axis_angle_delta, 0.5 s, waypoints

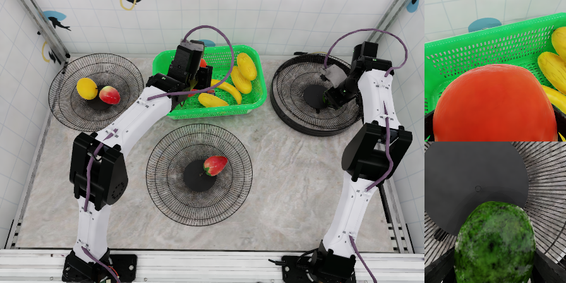R 534 -422 56, 27 -2 -96, 55 -82 17, 55. L 562 49 164, 77 -16 -62, -19 -98 1, 74. Camera -1 -5 857, 42 0 -91, 1 -100 0

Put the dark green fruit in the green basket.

right position: 0.1 0.2 -0.3; rotation: 0.76 0.16 0.63 0.3; gripper: 1.3
left position: 7.1 -1.5 -7.4; rotation: -0.02 -1.00 0.03 5.0; gripper: 3.4
